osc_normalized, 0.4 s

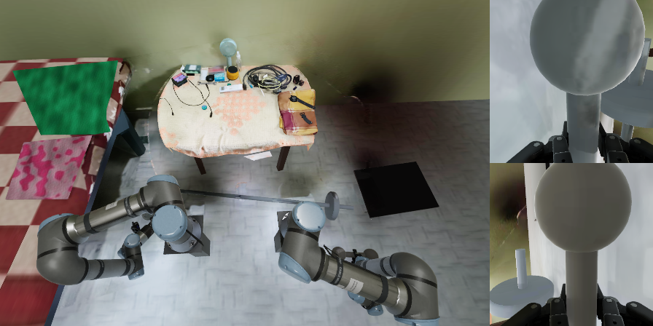R -72 -682 37, 91 -10 -40, -40 5 -91, 33. L 212 525 38, 79 -45 -41, 40 -12 91, 33. Camera -199 -15 1469, 48 -2 -88, -5 -100 -1

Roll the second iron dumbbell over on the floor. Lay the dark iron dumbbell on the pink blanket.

[-0.014, -0.102, 0.118, -0.048, -0.027, -0.034, 1.00, 0.028, -0.025, 0.127, -0.037, -0.031, 0.019, 1.00]
